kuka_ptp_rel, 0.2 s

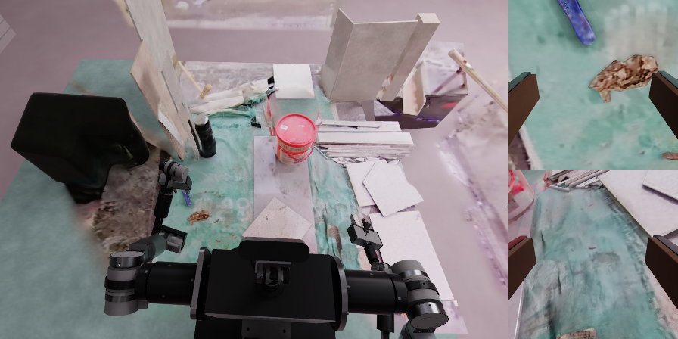R joints 68 -81 -75 -115 31 31 1, 394 -462 177, 90 1 -43, -14 -94 -31, 61. L joints -113 -87 106 -108 -11 127 -19, 496 452 207, 4 -2 -100, -3 -100 1, 62. Camera -108 30 1496, 51 3 -86, 4 -100 -1

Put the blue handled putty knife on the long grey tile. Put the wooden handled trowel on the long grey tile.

R: PTP_REL {A1 3.66, A2 -3.18, A3 0.96, A4 -2.71, A5 -6.04, A6 13.45, A7 -0.50}
R: GRIP(54.2)
L: PTP_REL {A1 3.71, A2 0.21, A3 0.53, A4 -1.24, A5 4.68, A6 -7.03, A7 -2.62}
L: GRIP(53.7)
